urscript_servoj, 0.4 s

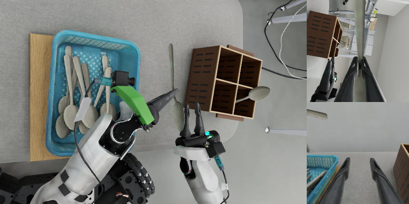R joints 15 -37 12 -20 37 -15 -22, 256 -217 164, 99 7 9, 8 -99 -8, 30. L joints -31 -11 -30 1 -98 29 23, 302 -108 234, 48 -87 -7, 15 0 99, 7. Camera 312 193 716, -5 -47 -88, -1 -88 48
servoj([0.2653, -0.6433, 0.2142, -0.3520, 0.6413, -0.2668, -0.3833]) # right
rq_move(69) # right
servoj([-0.5402, -0.1896, -0.5193, 0.0189, -1.7125, 0.5089, 0.4026]) # left
rq_move(210) # left

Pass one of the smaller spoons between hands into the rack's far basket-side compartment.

servoj([0.1533, -0.1795, 0.4383, -0.1493, 0.2491, -0.4906, -0.9997]) # right
rq_move(63) # right
servoj([-0.5765, -0.1340, -0.5833, 0.0213, -1.8174, 0.4950, 0.3242]) # left
rq_move(255) # left
